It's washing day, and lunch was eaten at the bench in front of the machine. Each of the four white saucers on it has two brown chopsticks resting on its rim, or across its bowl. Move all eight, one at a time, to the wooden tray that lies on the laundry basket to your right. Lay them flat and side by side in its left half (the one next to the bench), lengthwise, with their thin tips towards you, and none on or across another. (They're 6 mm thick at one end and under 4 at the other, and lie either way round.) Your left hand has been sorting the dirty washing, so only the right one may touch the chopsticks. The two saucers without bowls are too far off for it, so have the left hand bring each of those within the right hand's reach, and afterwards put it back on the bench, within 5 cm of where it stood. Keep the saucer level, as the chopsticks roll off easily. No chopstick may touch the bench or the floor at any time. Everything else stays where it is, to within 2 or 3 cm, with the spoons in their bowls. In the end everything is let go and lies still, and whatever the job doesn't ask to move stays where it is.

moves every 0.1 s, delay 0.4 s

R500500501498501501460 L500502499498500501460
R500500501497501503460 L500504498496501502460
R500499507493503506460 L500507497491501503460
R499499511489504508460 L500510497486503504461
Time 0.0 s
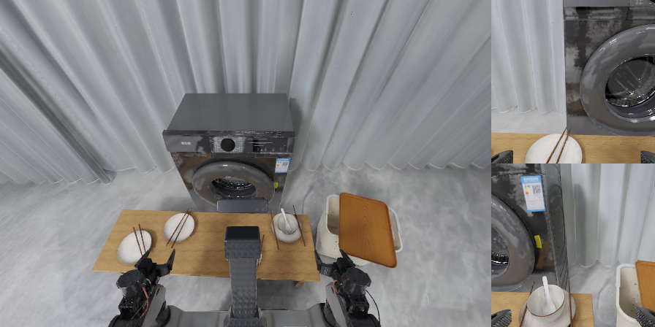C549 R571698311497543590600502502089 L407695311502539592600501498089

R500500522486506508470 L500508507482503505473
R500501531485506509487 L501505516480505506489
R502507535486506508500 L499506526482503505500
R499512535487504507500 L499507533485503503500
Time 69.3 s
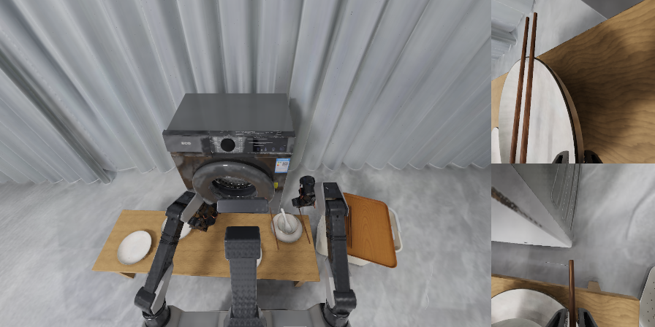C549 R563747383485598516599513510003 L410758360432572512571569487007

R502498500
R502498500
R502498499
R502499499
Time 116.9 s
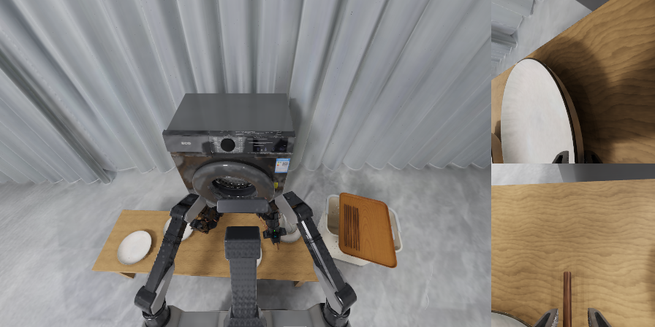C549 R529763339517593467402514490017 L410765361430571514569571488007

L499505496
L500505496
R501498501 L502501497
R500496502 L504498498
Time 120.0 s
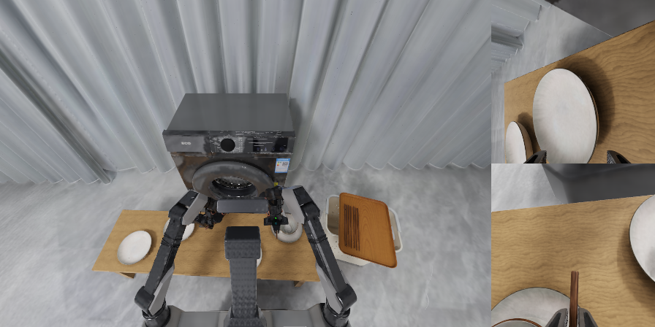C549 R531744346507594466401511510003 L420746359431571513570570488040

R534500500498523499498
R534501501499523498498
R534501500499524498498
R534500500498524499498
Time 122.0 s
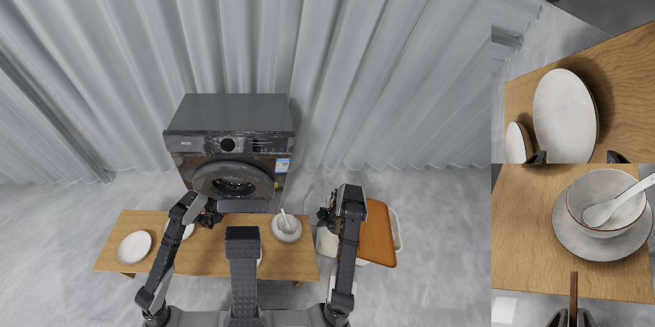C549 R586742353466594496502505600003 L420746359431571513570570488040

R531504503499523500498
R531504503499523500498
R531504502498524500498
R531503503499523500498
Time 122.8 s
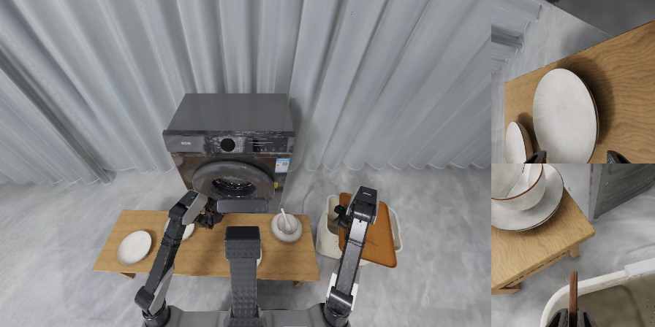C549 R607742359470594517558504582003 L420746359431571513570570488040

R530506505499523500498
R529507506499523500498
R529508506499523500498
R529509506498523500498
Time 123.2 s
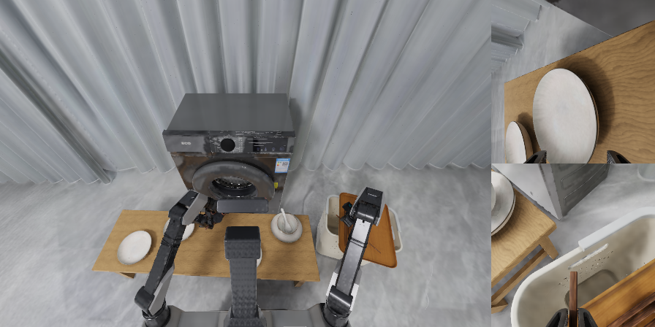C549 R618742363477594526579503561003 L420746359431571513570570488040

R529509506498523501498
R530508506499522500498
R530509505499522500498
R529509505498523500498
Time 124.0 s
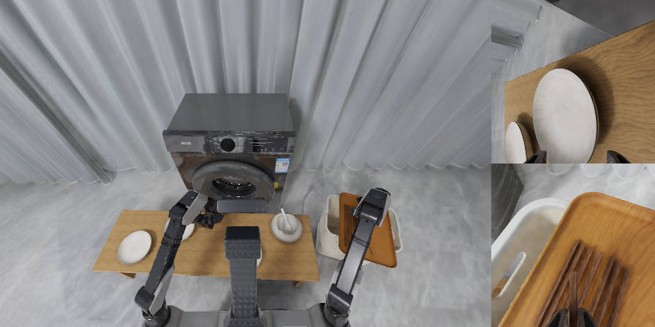C549 R638744373497594535600501506003 L420746359431571513570570488040

R515512497498512501498
R512513495498512502498
R511514495498511501498
R508511494498508501498
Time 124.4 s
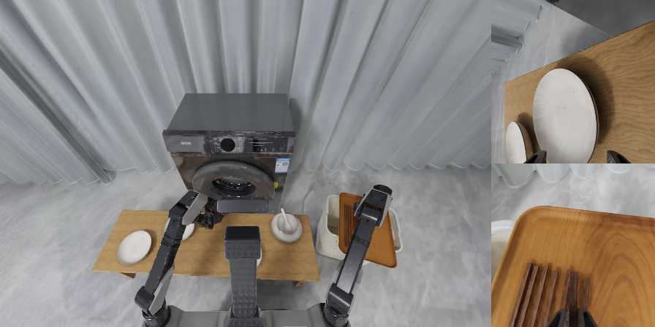C549 R647745377507593536598500482003 L420746359431571513570570488040

R505511494498505502498
R503512494498504501498
R503514494498504501498
R502512494498503502498
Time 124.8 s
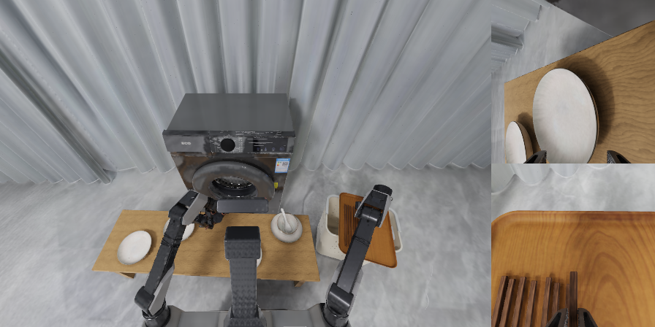C549 R650748378511593534596500471003 L420746359431571513570570488040

R502512492498503502498
R502511492498503502498
R502510493498503502514
R502509493498503502507
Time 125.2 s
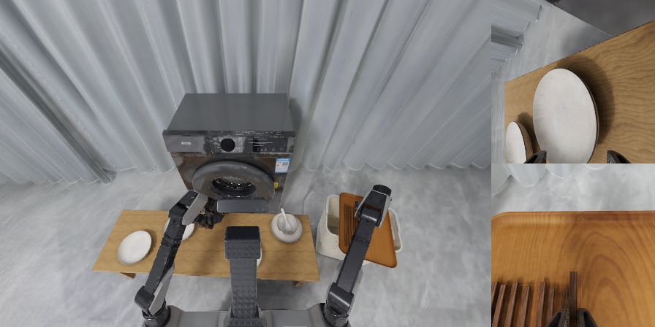C549 R651750378511593534595499470003 L420746359431571513570570488040

R502508493498503502500
R502506493499503501500
R501506493499503501500
R501506492498503502500
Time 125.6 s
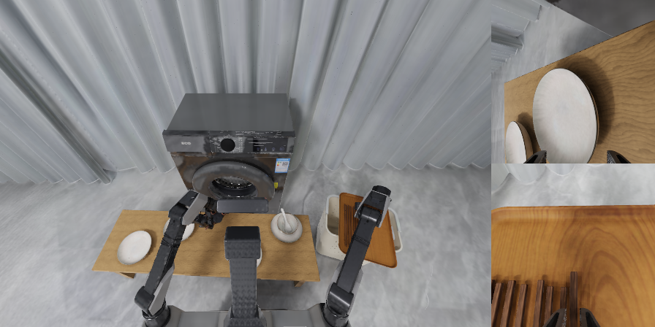C549 R651751378511593534595500470011 L420746359431571513570570488040

R501504494
R501503496
R502501498
hold
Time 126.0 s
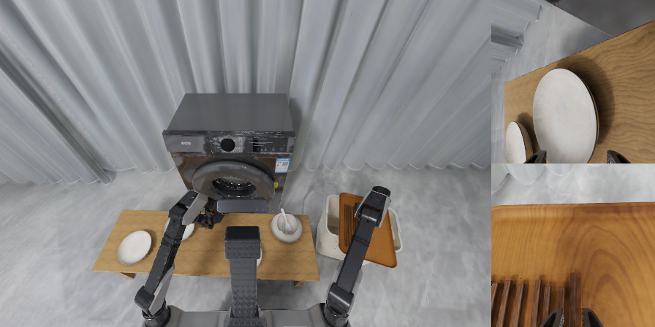C549 R651752378511594534595500469009 L420746359431571513570570488040

hold
hold
hold
hold
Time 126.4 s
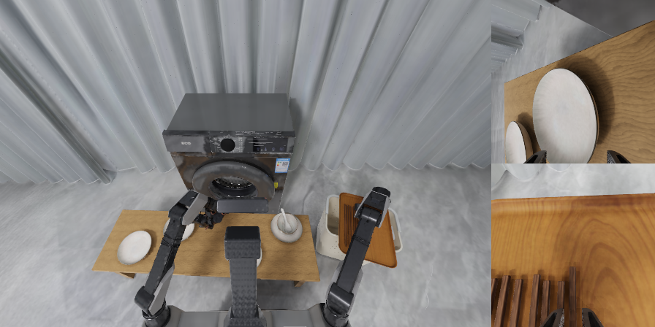C549 R651753377511594533595500468009 L420746359431571513570570488040

R500495500
R500491500
R500478501500500499540
R501465503501499499540
R501456505502499499532
R501456504502499498513
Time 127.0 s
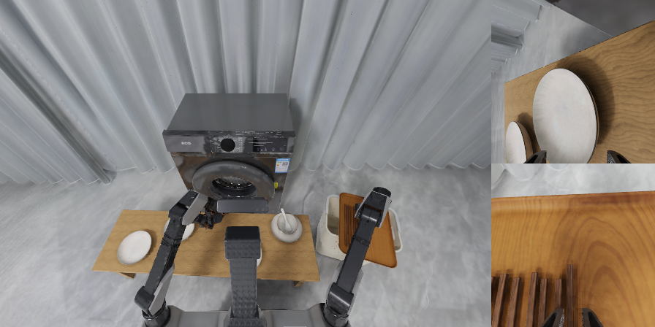C549 R651752376510594531594501467009 L420746359431571513570570488040

R500467503
R500478503
R500489502
R500495501
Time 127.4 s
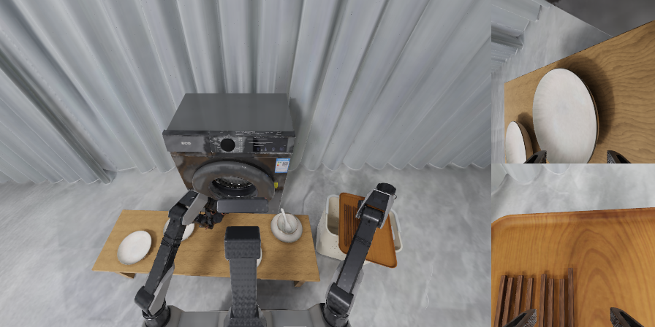C549 R651740376510594531594500467054 L420746359431571513570570488040

R499497501
R499497501
R499497502
R499498501
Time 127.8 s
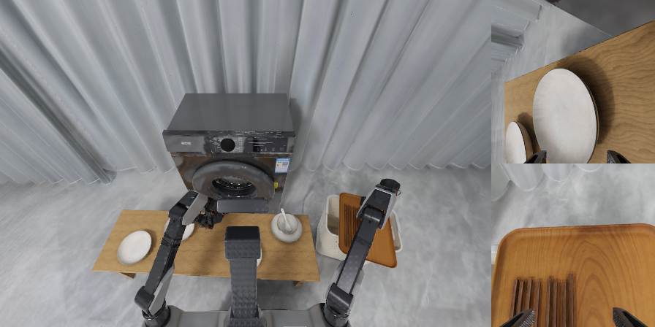C549 R652735376511594532594500467054 L420746359431571513570570488040

hold
hold
hold
hold
hold
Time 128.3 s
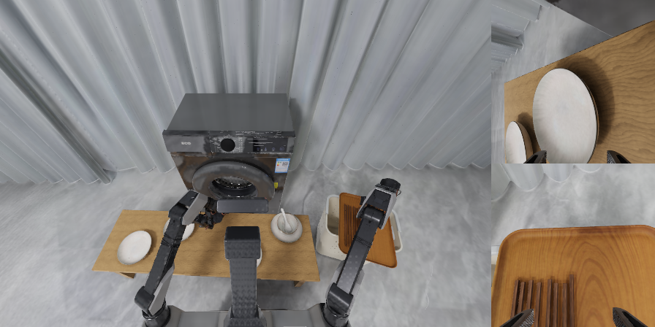C549 R652734377511594532595500467054 L420746359431571513570570488040

hold
hold
hold
hold
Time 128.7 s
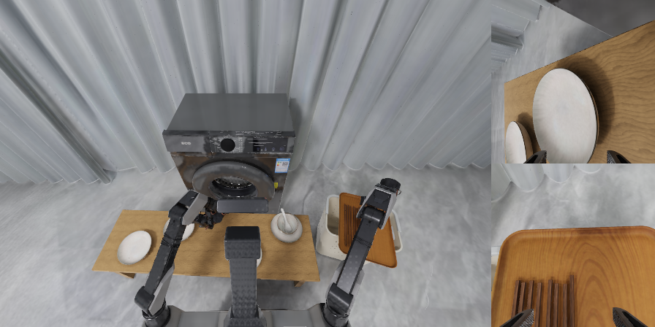C549 R652734377511594532595500468054 L420746359431571513570570488040

hold
hold
hold
hold
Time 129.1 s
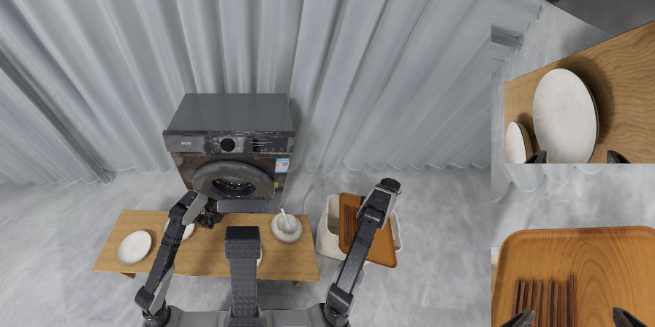C549 R652734377511594532595500468054 L420746359431571513570570488040

hold
hold
hold
hold
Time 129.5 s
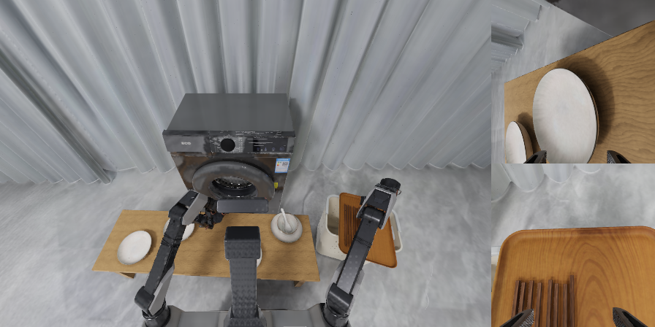C549 R651734377511594532595500468054 L420746359431571513570570488040

done
